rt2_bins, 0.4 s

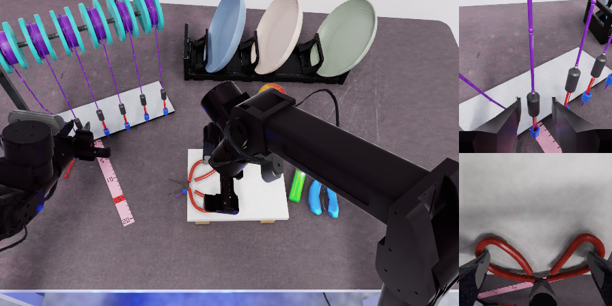R 307 -33 85, 0 34 -94, -100 -2 0, 91. L 411 215 106, 88 -12 -46, -13 -99 0, 31. Camera 8 -19 712, 50 -8 -86, -3 -100 8

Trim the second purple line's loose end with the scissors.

0 128 128 128 128 128 128 0 130 127 126 127 129 127 167
